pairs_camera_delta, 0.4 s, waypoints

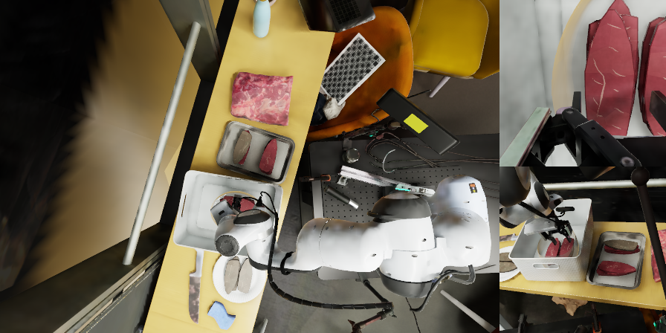R -55 167 1089, 3 -16 99, -17 97 17, 69. Camera 1175, 0 -3 -100

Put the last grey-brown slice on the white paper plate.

position x=+7 y=-47 z=-122 rotation rx=-2.1 ry=+0.3 rz=-11.8 grip=+20
